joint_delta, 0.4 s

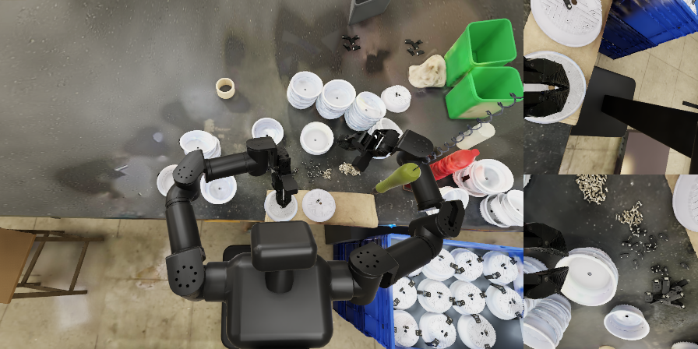R joints -55 -65 51 -78 24 -46 49, 538 -314 137, 37 41 -83, 45 70 55, 17. L joints -81 18 -97 -90 19 -7 -85, 273 -60 98, -54 -9 -84, -22 98 4, 0. Camera 58 48 1215, 30 -1 -95, -2 -100 1

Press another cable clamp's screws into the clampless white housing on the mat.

R500500500500500500500501 L493457520633521423446500
